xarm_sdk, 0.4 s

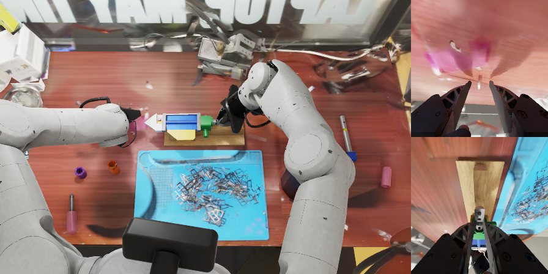R 524 -8 87, -9 49 -87, -98 -19 0, 16. L 527 317 23, 54 22 -81, -39 92 -1, 43. Camera 0 -62 1121, 41 7 -91, 17 -98 0
right.set_servo_cartesian([524.4, -8.3, 86.6, -179.8, 29.6, -79.1])
right.set_gripper_position(164)
left.set_servo_cartesian([527.0, 317.1, 22.8, -179.2, 35.9, -156.6])
left.set_gripper_position(445)

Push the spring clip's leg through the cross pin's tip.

right.set_servo_cartesian([524.4, -8.3, 86.7, -179.9, 29.6, -79.1])
right.set_gripper_position(0)
left.set_servo_cartesian([526.1, 317.1, 15.9, -179.7, 35.9, -157.1])
left.set_gripper_position(406)
